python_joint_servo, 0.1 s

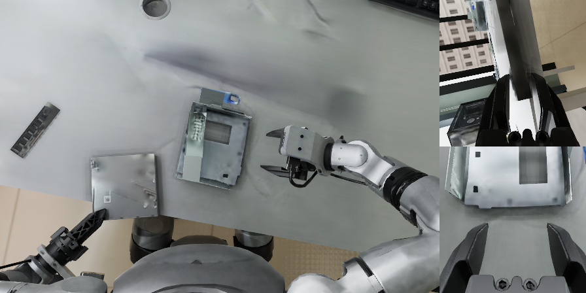R joints -78 -78 131 -3 62 -31 29, 223 -142 63, 15 73 -67, 98 -22 -2, 59. L joints -15 84 -113 -4 39 16 75, 104 185 10, 68 -68 -26, -19 19 -96, 21. Camera 151 3 718, 12 -8 -99, -1 -100 7
right.servo_j([-1.358, -1.356, 2.278, -0.054, 1.091, -0.537, 0.505])
right.gripper.move(0.059)
left.servo_j([-0.270, 1.465, -1.974, -0.065, 0.682, 0.284, 1.305])
left.gripper.move(0.021)

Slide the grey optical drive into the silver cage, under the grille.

right.gripper.move(0.060)
left.servo_j([-0.269, 1.467, -1.975, -0.065, 0.682, 0.283, 1.295])
left.gripper.move(0.000)
